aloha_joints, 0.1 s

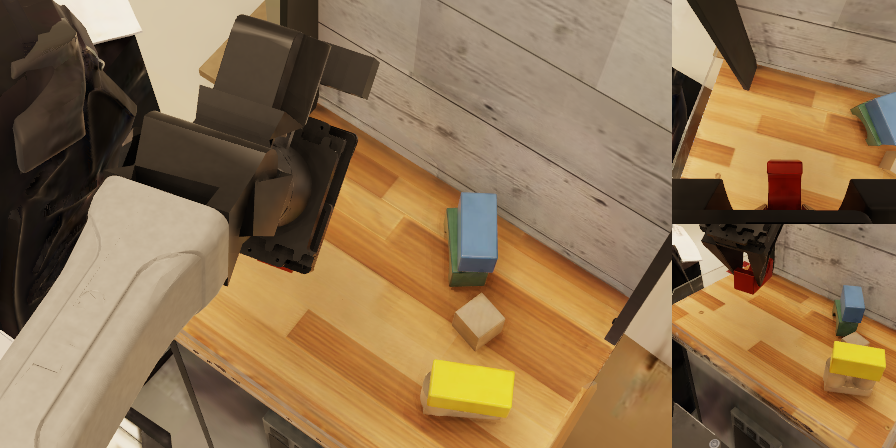R joints 15 66 51 -45 -1 1, 241 69 108, 49 14 -86, 26 -97 -1, 28. Camera -16 -172 819, 37 27 -89, 59 -81 0
[0.269, 1.152, 0.896, -0.781, -0.009, 0.016, 0.38]

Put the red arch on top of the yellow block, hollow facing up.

[0.029, 1.023, 0.900, -0.865, 0.033, 0.058, 0.00]
